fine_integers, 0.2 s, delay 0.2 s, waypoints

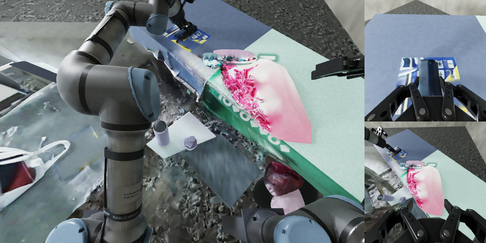R 370 -363 593, 50 1 -87, 1 -100 -1, 87. L 888 -21 358, 37 -37 -85, -71 -71 0, 61. Camera 73 9 917, 46 -1 -89, -1 -100 0
37015,-36321,59264,-30272,-181,-8037,8737,88840,-2104,35833,26242,-10816,7342,6069

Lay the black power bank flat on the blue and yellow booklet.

37015,-36321,59264,-30272,-181,-8037,8748,89038,-2306,35033,26303,-10860,7253,2059
